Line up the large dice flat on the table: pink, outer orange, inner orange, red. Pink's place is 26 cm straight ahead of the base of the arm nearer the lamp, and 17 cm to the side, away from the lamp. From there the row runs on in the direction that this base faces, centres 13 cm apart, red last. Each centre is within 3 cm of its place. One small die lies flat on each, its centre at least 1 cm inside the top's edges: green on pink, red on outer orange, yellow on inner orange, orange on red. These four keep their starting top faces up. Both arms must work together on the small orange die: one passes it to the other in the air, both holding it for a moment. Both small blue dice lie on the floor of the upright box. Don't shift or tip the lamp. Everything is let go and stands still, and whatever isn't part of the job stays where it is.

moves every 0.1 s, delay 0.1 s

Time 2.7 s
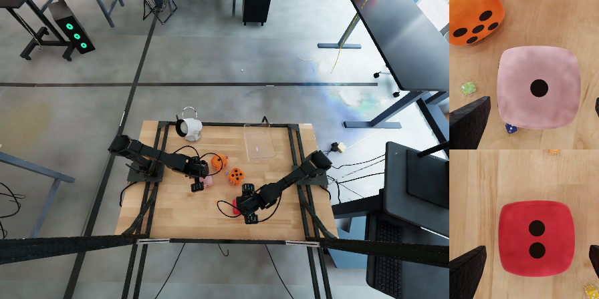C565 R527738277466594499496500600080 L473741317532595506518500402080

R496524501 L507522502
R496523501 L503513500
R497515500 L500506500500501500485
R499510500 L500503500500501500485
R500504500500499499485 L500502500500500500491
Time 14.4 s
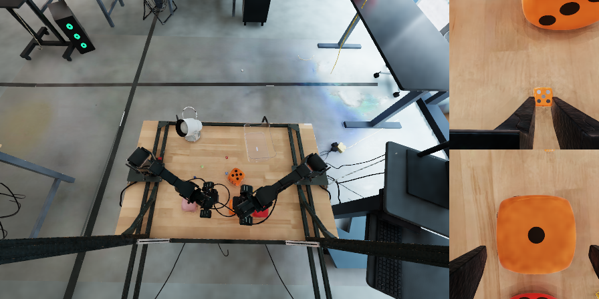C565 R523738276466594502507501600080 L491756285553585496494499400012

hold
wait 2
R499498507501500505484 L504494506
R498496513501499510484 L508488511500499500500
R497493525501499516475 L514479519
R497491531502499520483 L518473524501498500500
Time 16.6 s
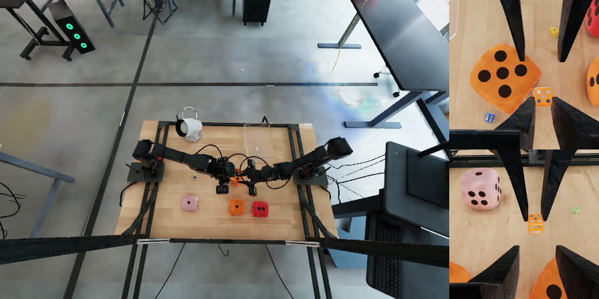C565 R520728310410544501502500600028 L511728310553585499499499400012

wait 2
R494499500
R488499500
R486499500
R487500500
R491500500
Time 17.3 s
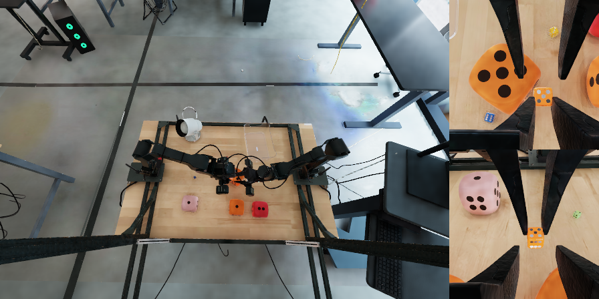C565 R516727310410544501502500600028 L511728310553585499499499400012

R494500500
R498501500501500500480 L500500500500500500490
R499500501501500500480 L500500501500500500504
R500500500500500500489
R500501500
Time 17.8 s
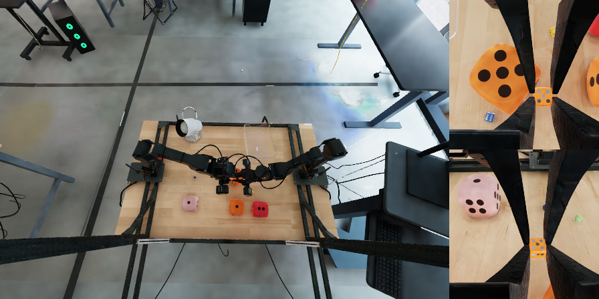C565 R513727310410544501502500600013 L511728310553585499499499400012

hold
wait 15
L500500499500500500515
L500500499500500500515
L499499500500500500511
hold
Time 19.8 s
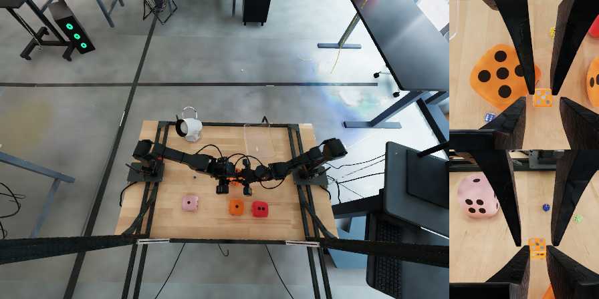C565 R513727310410544501502500600013 L512727310553585499499499400026

R504500500 L494493500
R508500500 L490486500
R514502492500499500490 L496493504501505502517
R517503486500498500490 L504502507501510503517
R527506474500496500504 L510510513502517506526
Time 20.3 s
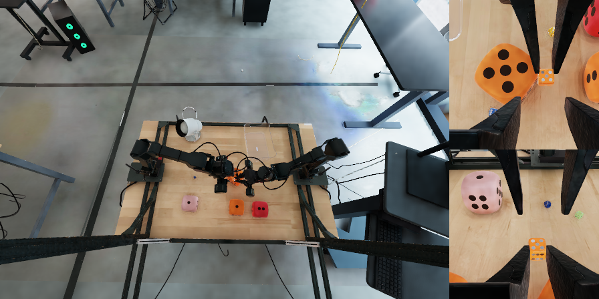C565 R518728307410544500500500600013 L510725312551586496493500400042

R535507468500494500500 L513513515503521507517
R542510461499494500500 L516515518504524507526
R545512458499494499490 L518517520505525508517
R547513457499494499490 L515515517505523507515
R547514457500494500504 L512511514505520506506
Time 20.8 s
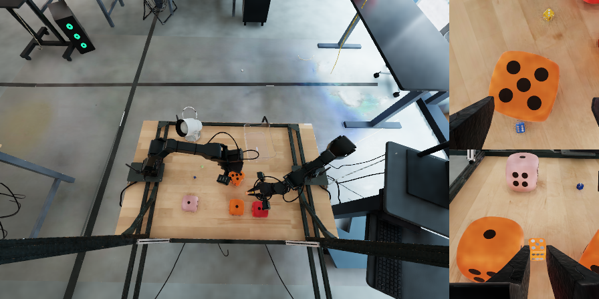C565 R539733288411544490489500599013 L518732321535592483455500411077

R540516464500495500500 L507507508504514504500
R533517471500495500490 L504505505502510503500
R521516482500497500490 L502502502501505501500
R513515488499498500504
R505511494
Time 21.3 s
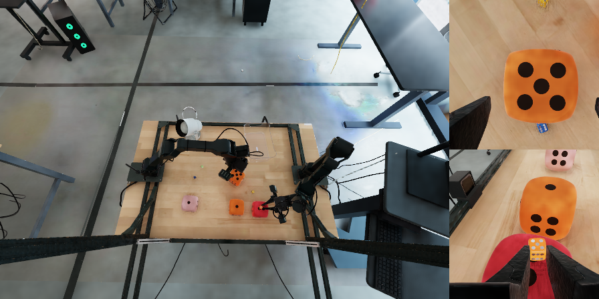C565 R553740275412544484482500598013 L520734323528594481442500418079

R503508497
R500503500500500500515
R500501501501500500515
R500500500500500500511
hold
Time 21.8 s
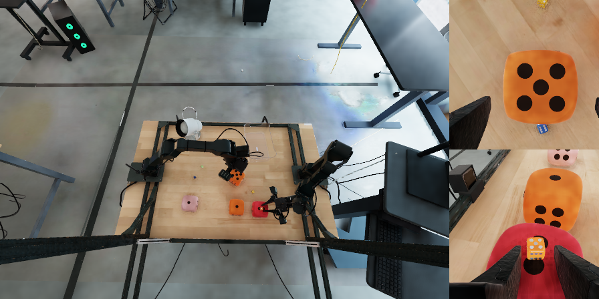C565 R554742274412544483482500598026 L520734323528594481442500419079

R501493500
R502487501
R505479502
R509474502
R507483501
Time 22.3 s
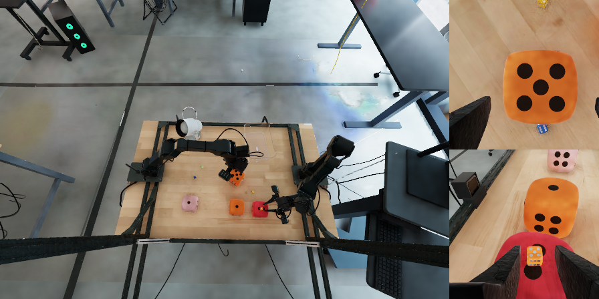C565 R556735275412544483481500598027 L520734323528594481442500419079

R502494500
hold
hold
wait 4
L501507499
L503513499
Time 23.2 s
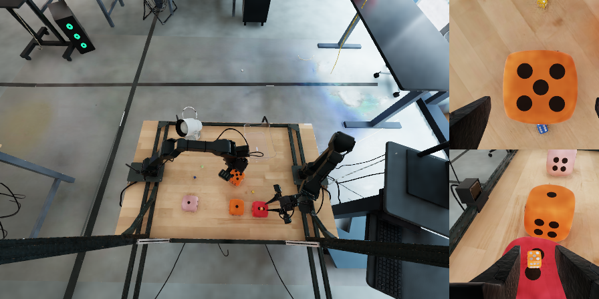C565 R557733275411543483482500598027 L520735323528594481442500419079

L503520497
L504524497
L504524497
L504522497
L503514498
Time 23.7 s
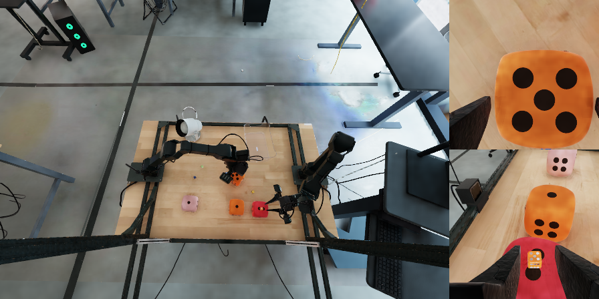C565 R557733275411543483482500598027 L522746322528594481442500419079

L502510499
L501505499500501501486
L500503500500501501486
L500500500500500500490
L499501501
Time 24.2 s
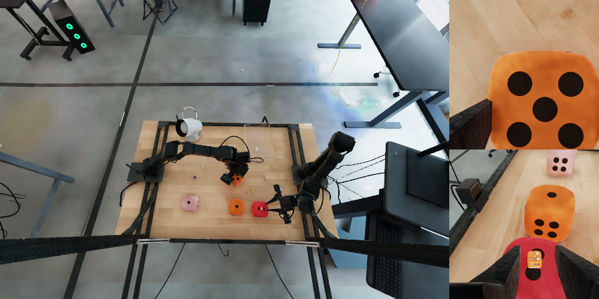C565 R557733275411543483482500598027 L522748321527594480441500419070

L499498500
L499495500
L499485500500500500506
L499478500
L500483500
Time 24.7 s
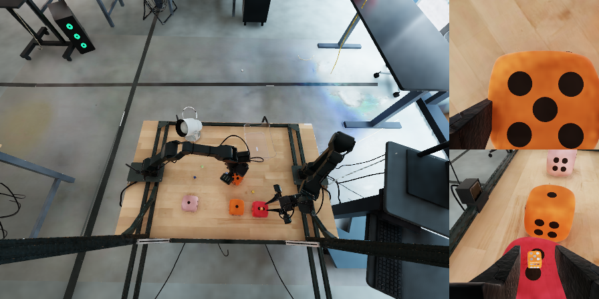C565 R557733275411543483482500598027 L522745321527594480441500419070

L500494501
hold
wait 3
R491501505501498499500 L497491496500497500500
R482503510501497498500 L494482493500494500500
R469506516501496498500 L483478480499490500500
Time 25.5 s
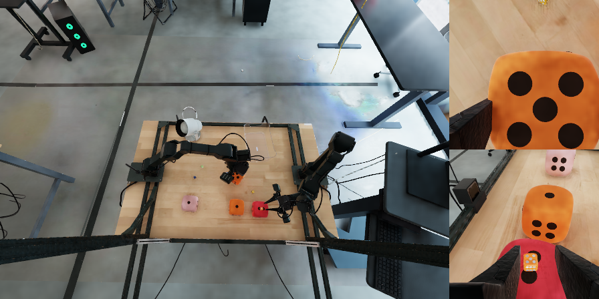C565 R554734276412544483481500598027 L521740321527594481443500418070

R461507519501494498500 L474478469498488500500
R452507525501494498500 L466485458498487500500
R448508526502493497500 L462490454498486500500
R446508527502494497500 L460497452499485501500
R447508527502494497500 L460501451499485501500
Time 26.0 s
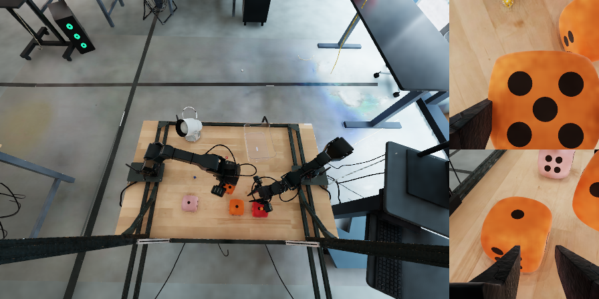C565 R530738289417550475471500596027 L505732300531594488465500407070

R447508527502493497500 L461511452498485501500
R446508527502493497500 L463518453498485500500
R446508527502494498500 L473527465499487500500
R447508526502494497500 L482532477499488500500
R447508528502494497500 L492528489499491501500
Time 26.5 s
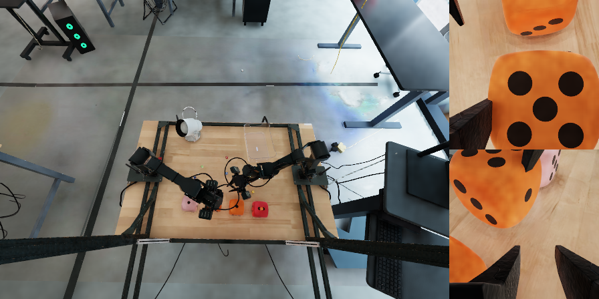C565 R506743301423555468462500592027 L490739281533594495485500401070

R446507527502493497500 L497523495500494500500
R447508527502493497500 L500514498500497500500
R447508527502494497500 L500509499
R447508527503494497500 L500502500499499500514
R447507526503494497500 L500501500500500500511
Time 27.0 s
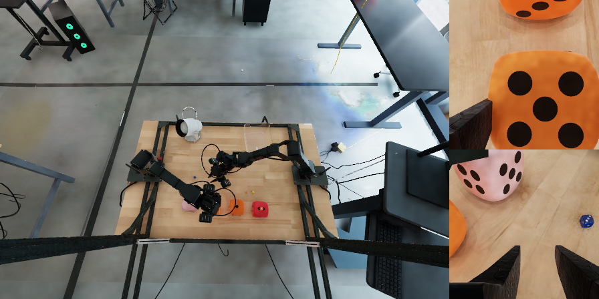C565 R476749316431561461451500587027 L488748279534594498493500400073

R456506523502494497500 L500498501500500500507
R465504518502495498500 L500495500
R478503511501496499500 L500494500
R486501506 L500494499
R494501503 L498490500
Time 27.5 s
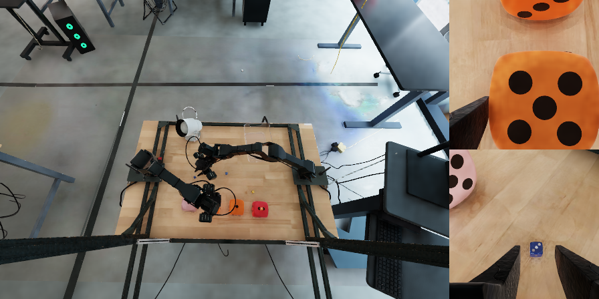C565 R461752324436564458445499583027 L488747279533594498493500400079

L496487500
L493478501
L489473501
L492481500
L497494500
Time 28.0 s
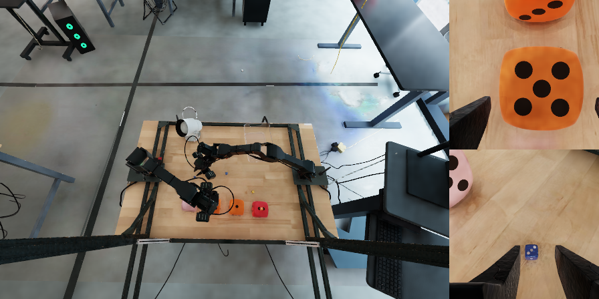C565 R460752324436564458445500583027 L485737279534594497493500400079

hold
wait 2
R497508497
R495516495500501499500
R494522494
R493524495
